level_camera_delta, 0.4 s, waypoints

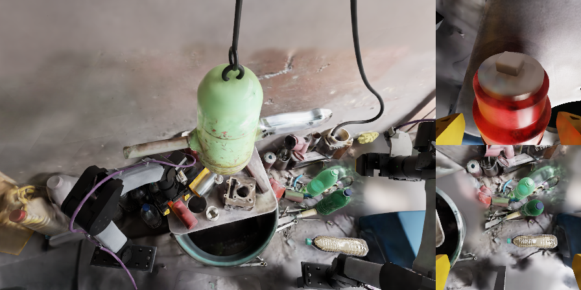R 482 633 328, 3 89 46, 100 0 -7, 93. L -138 917 308, 15 97 -21, 76 3 65, 68. Camera 947, 2 85 53, 100 -2 0

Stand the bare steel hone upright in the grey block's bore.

R500500500 L489452545511507498501
